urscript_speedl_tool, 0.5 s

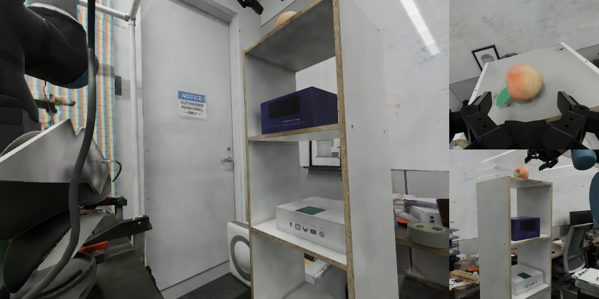R 148 -422 523, 76 35 55, 49 24 -84, 85. Camera -56, 0 -3 100, 100 4 0

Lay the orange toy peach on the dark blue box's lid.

speedl(in_tool([0.000, 0.000, 0.135, 0.00, 0.00, 0.00]), a=5)
rq_move(0)
